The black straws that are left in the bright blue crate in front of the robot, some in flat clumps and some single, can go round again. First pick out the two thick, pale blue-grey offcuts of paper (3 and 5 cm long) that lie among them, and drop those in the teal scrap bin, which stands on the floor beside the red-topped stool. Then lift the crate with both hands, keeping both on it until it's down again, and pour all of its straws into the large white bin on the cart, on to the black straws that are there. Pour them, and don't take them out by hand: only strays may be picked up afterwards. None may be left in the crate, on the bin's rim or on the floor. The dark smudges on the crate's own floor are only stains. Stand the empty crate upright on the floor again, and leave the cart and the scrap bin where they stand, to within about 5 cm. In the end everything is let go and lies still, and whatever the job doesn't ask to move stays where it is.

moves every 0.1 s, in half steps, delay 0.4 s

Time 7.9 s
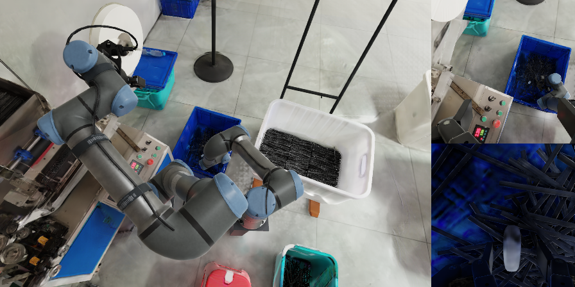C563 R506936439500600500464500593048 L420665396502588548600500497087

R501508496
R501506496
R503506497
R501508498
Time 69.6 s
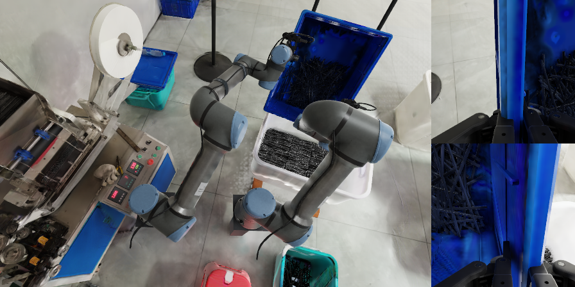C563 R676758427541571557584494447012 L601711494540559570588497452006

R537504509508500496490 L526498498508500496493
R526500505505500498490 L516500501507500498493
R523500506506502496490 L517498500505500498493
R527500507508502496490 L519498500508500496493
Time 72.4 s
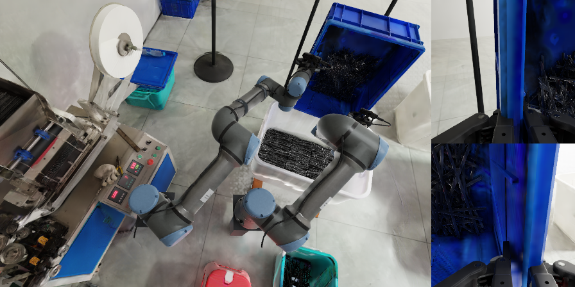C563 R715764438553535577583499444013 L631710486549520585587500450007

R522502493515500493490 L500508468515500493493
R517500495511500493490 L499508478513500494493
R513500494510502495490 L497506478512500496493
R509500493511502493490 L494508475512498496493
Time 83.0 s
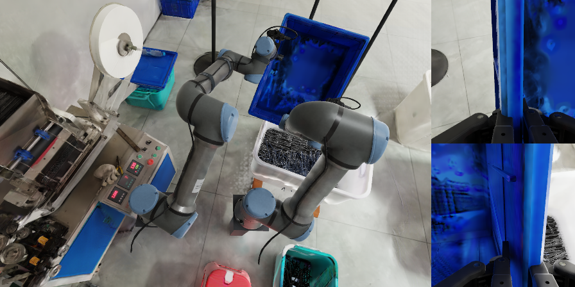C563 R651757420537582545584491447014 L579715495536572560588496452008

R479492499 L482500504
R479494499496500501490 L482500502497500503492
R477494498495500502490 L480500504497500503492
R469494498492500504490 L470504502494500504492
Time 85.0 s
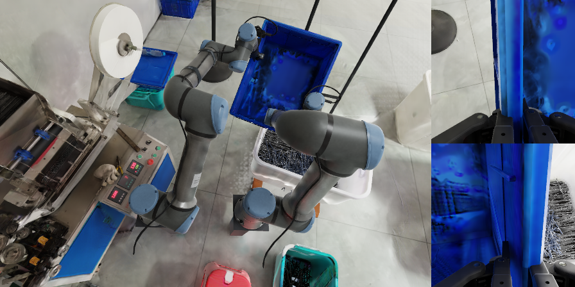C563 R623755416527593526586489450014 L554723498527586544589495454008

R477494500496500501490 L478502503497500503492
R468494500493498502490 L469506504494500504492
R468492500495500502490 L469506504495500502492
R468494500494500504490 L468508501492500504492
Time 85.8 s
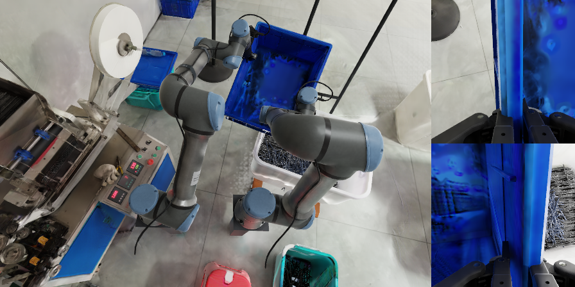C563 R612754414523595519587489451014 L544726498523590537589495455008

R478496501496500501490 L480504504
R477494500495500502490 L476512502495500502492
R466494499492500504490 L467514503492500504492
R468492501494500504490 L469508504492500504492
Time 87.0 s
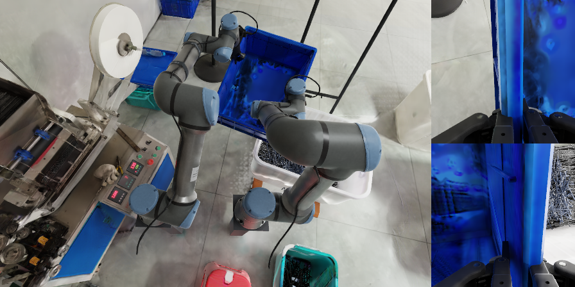C563 R596752413517598507588488454014 L529730499517595525590495457008

R468494501494500504490 L469514504492500504492
R468494501495500502490 L467514503492500504492
R468494501493498502490 L468514501492500504492
R468492501493498502490 L468514501492500504492
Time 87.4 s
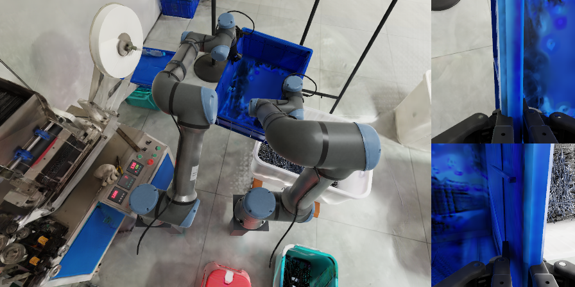C563 R591752413515599503588488454014 L524732500516596522590495457008

R468492501494500504490 L468514501492500504492
R478494501 L478510503
R478496503497500503490 L478510501495500502492
R476494502495498502490 L476512502495500502492
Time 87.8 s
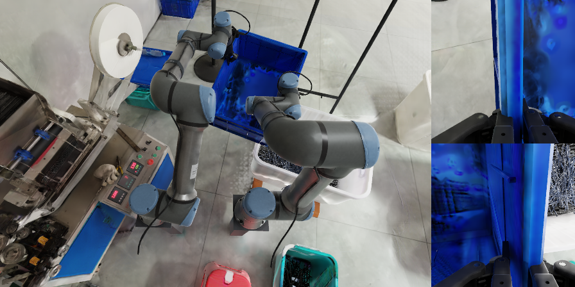C563 R586751413514599499589487456014 L518733500514597518590495458008

R468494501493498502490 L468516501492500504492
R468496501492500504490 L470516502492500504492
R468496501494500504490 L468514501492500504492
R468496501494500504490 L468514501492500504492
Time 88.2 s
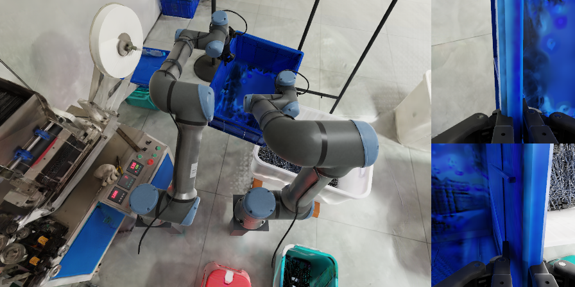C563 R582750412512599496589488456014 L515734500512598515591495458008

R468496501495500502490 L468514501492500504492
R468494501493500502490 L468516501492500504492
R480496504 L478512501495500502492
R480498502495498502490 L479512499495500502492
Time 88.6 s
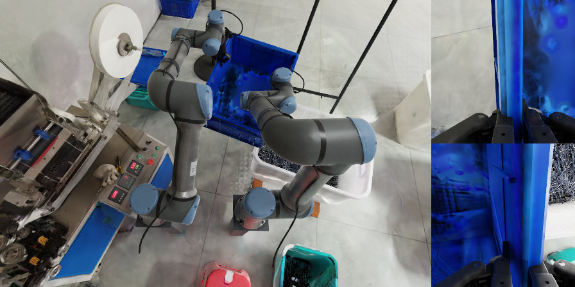C563 R575750412509599492589488457014 L508737500510599510591495458007

R478500503 L478512501495500502493
R468500501495498502490 L468516500493500502493
R470500502495500502490 L468518500493498502493
R470500500492500504490 L469518498492498504493
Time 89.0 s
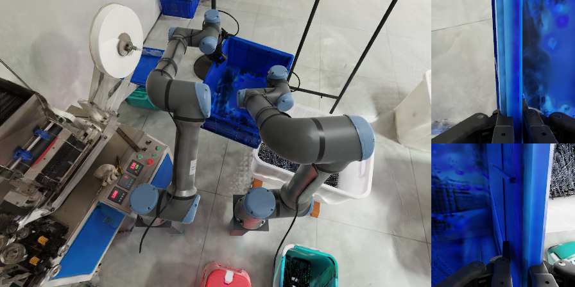C563 R571749412508599488590487457014 L504738501508599507591495459007

R470500500492500504490 L471518498492500504493
R470500502495500502490 L468516500493500502493
R470500502495500502490 L468516500493500502493
R480502502 L481512500
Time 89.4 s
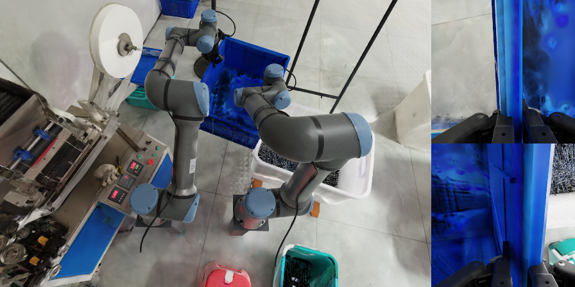C563 R566749412507599485590487458013 L498740501507600503591495460007

R480502502495498502490 L480514497
R478504501 L478516497496500501493
R470506500495498502490 L470520496495500502493
R472506501 L472514496495498502493
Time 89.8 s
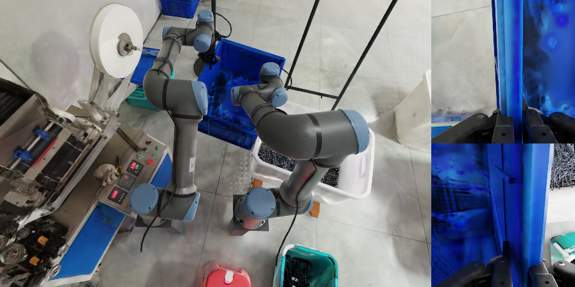C563 R562749412505598482590487459013 L494742501506600500592495460007

R473508499495498502490 L472520496495498502493
R472506501 L472520496495498502493
R472506501495498502490 L470520496495500502493
R472506501 L470520496495500502493
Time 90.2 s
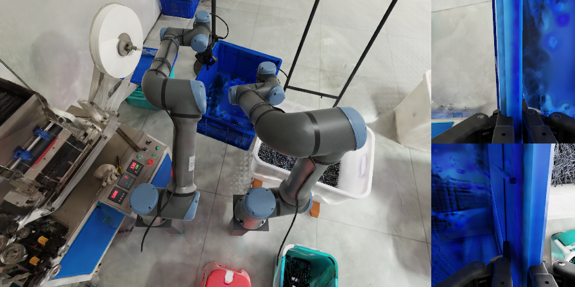C563 R558749412505598479591487460013 L489744500505600498592495461007

R481504500 L479516495
R483508500497500501490 L480518495
R483512500 L479520495496498501493
R477514500497498501490 L473524493
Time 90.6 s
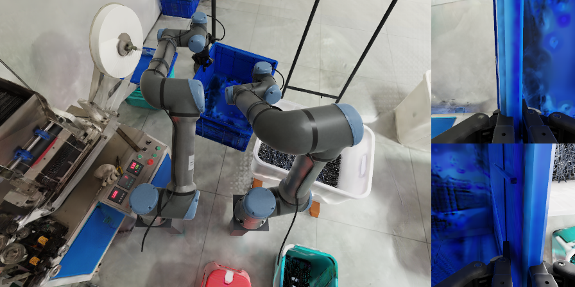C563 R553751412504597477591487461013 L484747500503600495592495462007

R477514500 L475520493
R477514498497498501490 L473524493497500501493
R475514500497498501490 L472516495497500501493
R475514500 L472516495
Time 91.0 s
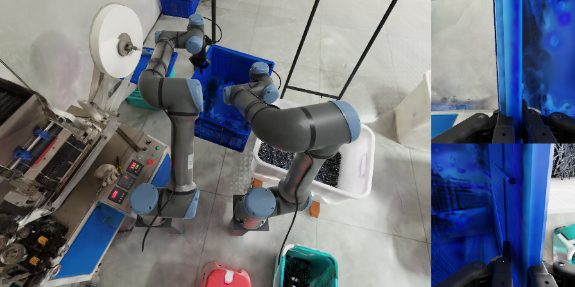C563 R549752412503597476592488462013 L479750499503600493593495463006

R475514500497498501490 L473520493497498501493
R485510501 L483512494
R485514499 L485514495
R485518501497500501490 L486518497
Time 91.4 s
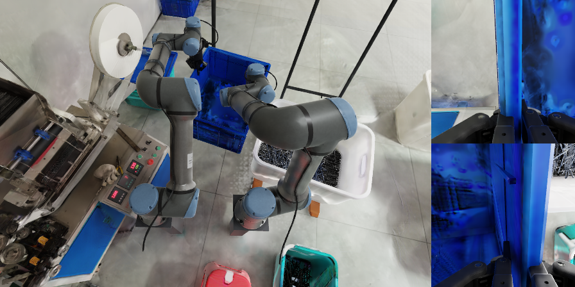C563 R546754412503597474592487463012 L475753498502600492593495463006

R481524500 L480526495498498499494
R481524500 L482526496
R481524500500498500490 L481528493
R482526498 L482532492496500501493
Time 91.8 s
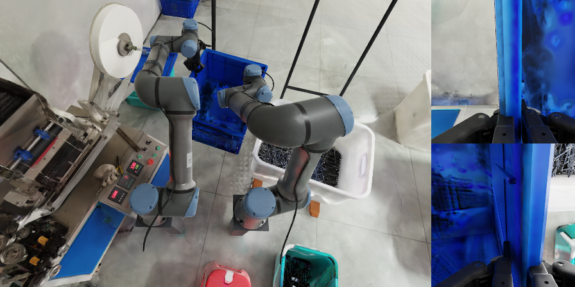C563 R542757412503596473592488464012 L471757497502600491593495464006

R484524499497498501490 L482532492
R484524499 L481532493
R487516500 L487522495
R489518500 L491524497
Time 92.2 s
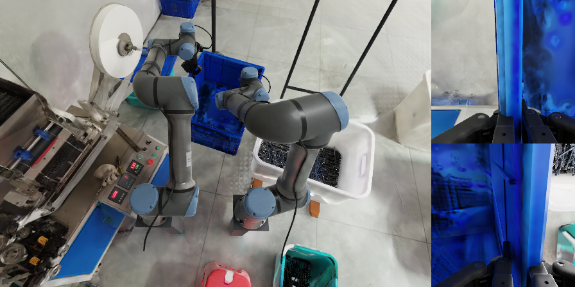C563 R540761412502596473593487464012 L468760497502600491594495465006

R492524499 L493530495
R490532499500498500490 L491538495497498501493
R490532499 L491538495
R490530499 L491538495
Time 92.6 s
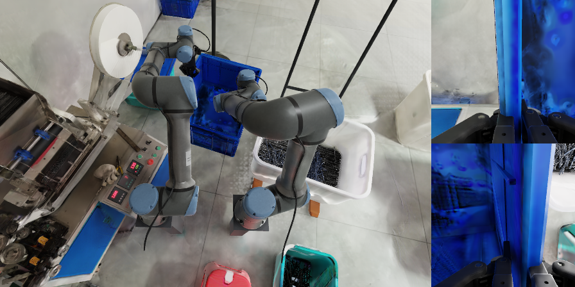C563 R537764412502596472593488465012 L465764496502599490594495465006

R489530500 L491538495
R489532500 L491540495
R489532500 L489538494
R492520499 L493528495
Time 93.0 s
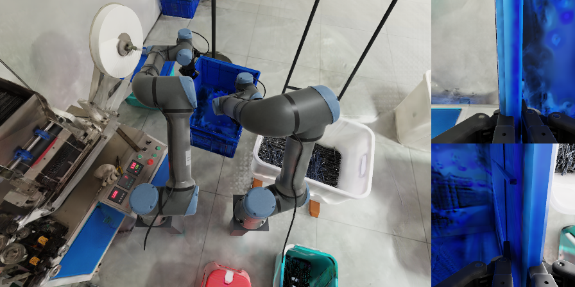C563 R536770412502596472593488466012 L463769496501599489594495466006

R494520500 L498528495
R496526501497500501490 L499532497
R494534500 L497540497
R494534498 L498540495
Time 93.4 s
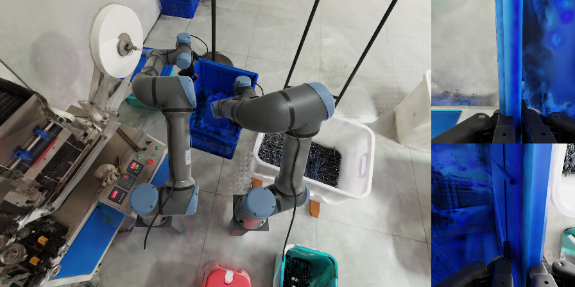C563 R534775412503596472593487466012 L461775496501599489594495466006

R496532501 L498538495
R494534500 L499540496
R494534500 L499540496
R494534498 L499540496
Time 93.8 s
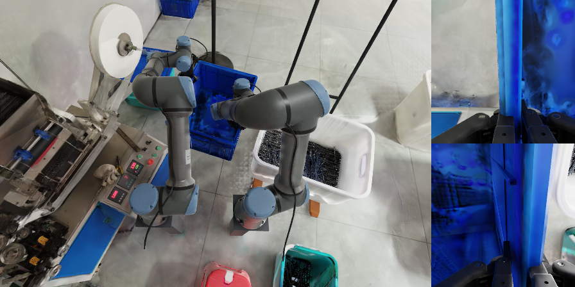C563 R534780412502596471593487466012 L460780496501599489594495466005

R496522499 L499528496
R496522499 L499530496
R496526501 L499532496
R494534500 L498540495
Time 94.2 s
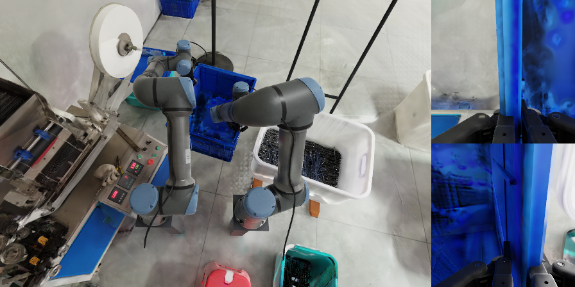C563 R533785412502596471593487466012 L460785496501599489594495466005

R494534500 L498540495
R494534498 L499540496
R496534499 L499540496
R494534498 L499540496
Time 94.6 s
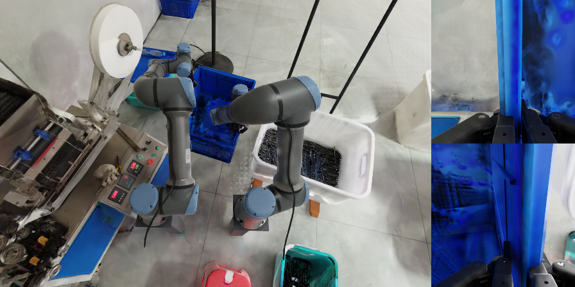C563 R533790412502596471593487466012 L459790496501599489594495466005

R494534500 L499540496
R496524499 L500530494
R496522501 L500528494
R496524501 L499530496
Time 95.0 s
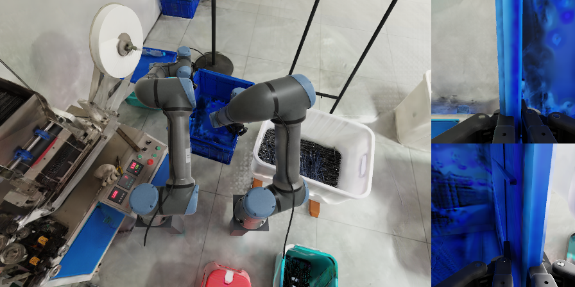C563 R533796411502596471593487466012 L459795496501599489594495466005

R496534501 L499540496
R494534500 L499540496
R493534502 L499538496
R493534502 L498538495
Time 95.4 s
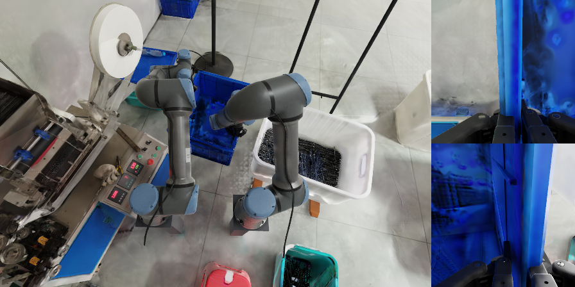C563 R532801411502596471593487466012 L459801496501599489594495466005

R495534502 L499540496
R496532501 L499540496
R496522501 L501528496
R495522502 L499526497
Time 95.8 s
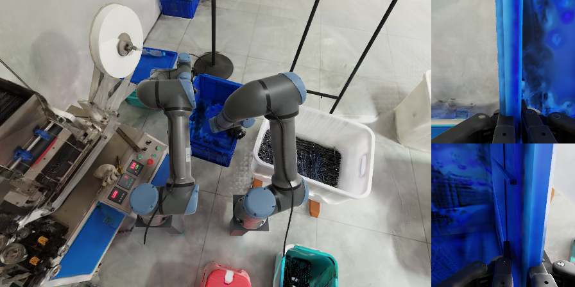C563 R532807411502596470593487466012 L458807495501599489594495466005

R495526502 L499530497
R493534502 L499538496
R494532500 L499538496
R493532502 L499538496
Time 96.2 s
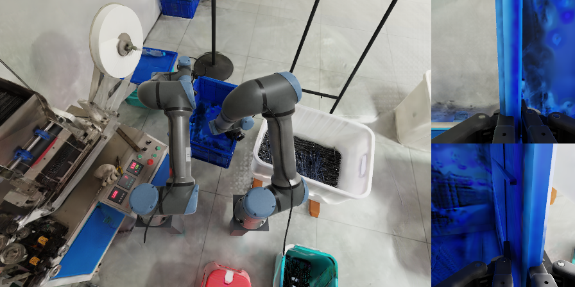C563 R531812411502596471593487466012 L458811495501599489594495466005

R495534502 L499540496
R495534502 L499540496
R493534502 L499540496
R495522502 L501526496
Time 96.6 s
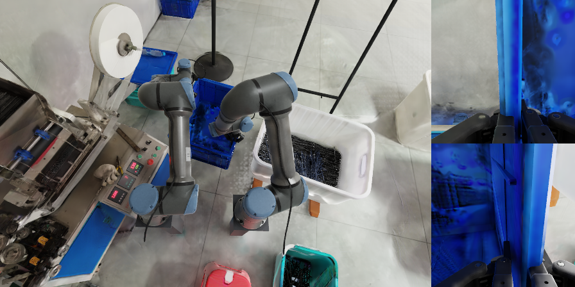C563 R531817411502596470593487466012 L457817495501599489594495466005

R495522502 L501528496
R495524502 L501530496
R494534500 L499540496
R493534502 L499538496
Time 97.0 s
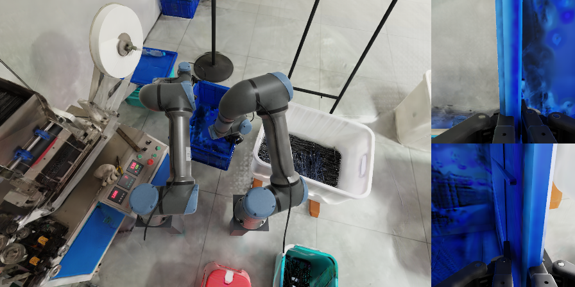C563 R530823411502595470593487466012 L457823495501599489594495466005

R493534502 L499538496
R495532502 L499538496
R493532502 L499540496
R493534502 L499540496
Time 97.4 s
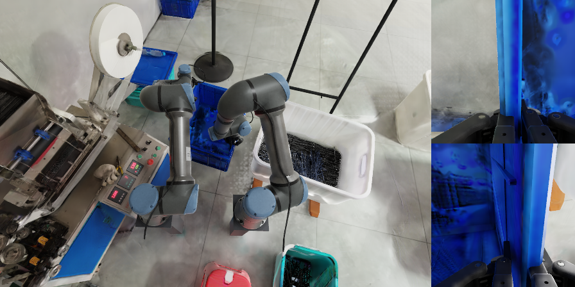C563 R530828411502596470593487466012 L456828495501599489594495466005

R495522502 L501528496
R495522502 L502528494
R496524501 L502530494
R493534502 L499540496
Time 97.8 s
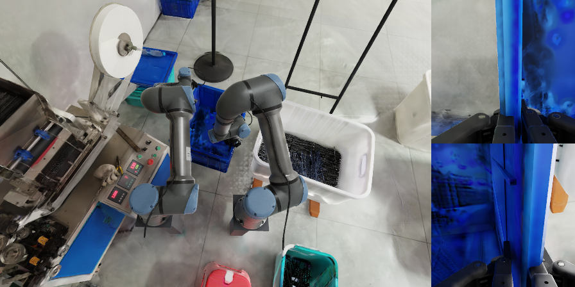C563 R530833411502595470593487466012 L456833495501599489594495466005

R493534502 L499540496
R493534502 L499540496
R495534502 L500538494
R493532502 L500538494
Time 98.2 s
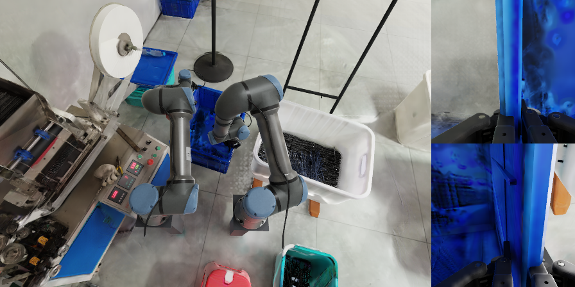C563 R529839411502595470593487466012 L456838495501599489594495466005

R493532502 L500538494
R493522502 L502528494
R495522502 L500528494
R495526502 L500532494
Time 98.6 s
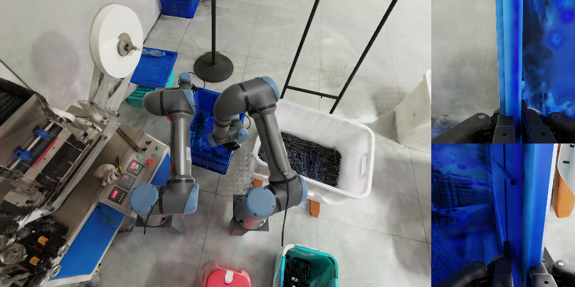C563 R529845411502595470593487466012 L455844495501599489594495466005

R493534502 L500540494
R493534502 L499540496
R493532502 L500540494
R493534502 L500540494
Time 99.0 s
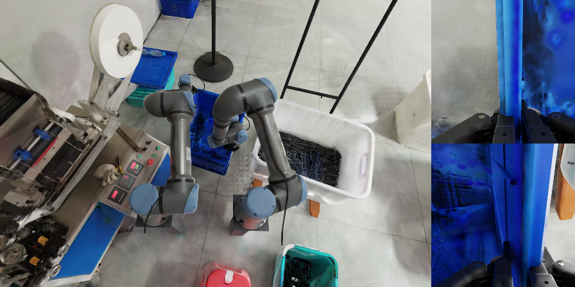C563 R528849411502595470593487466012 L455849495501599489594495466005

R493534502 L500540494
R493534502 L500540494
R495522502 L502528494
R495522502 L500528494
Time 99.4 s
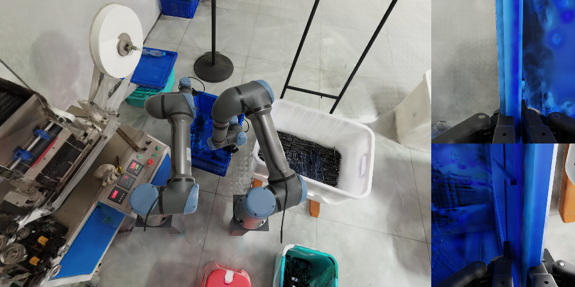C563 R528855411502595470593487466012 L454855495501599489594495466005

R495524502 L500530494
R493534502 L501540492
R493532502 L500540494
R493534502 L500540494
